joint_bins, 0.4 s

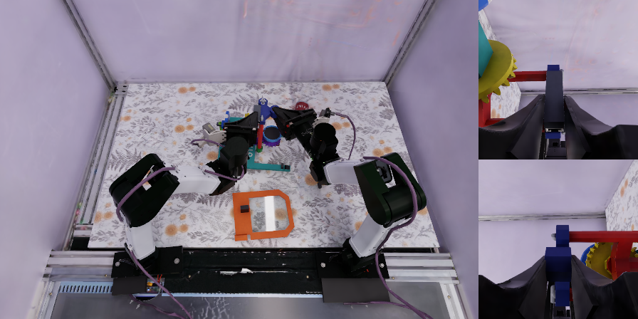R joints 20 97 38 58 -5 92, 419 -89 225, 89 45 2, 0 4 -100, 24. L joints -55 105 52 49 -47 -90, 398 -11 226, 100 -6 -1, 1 -3 100, 18. Camera -194 15 965, 51 2 -86, 1 -100 -1

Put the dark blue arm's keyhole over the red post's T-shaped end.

130 129 127 131 126 130 0 130 129 129 127 128 127 0
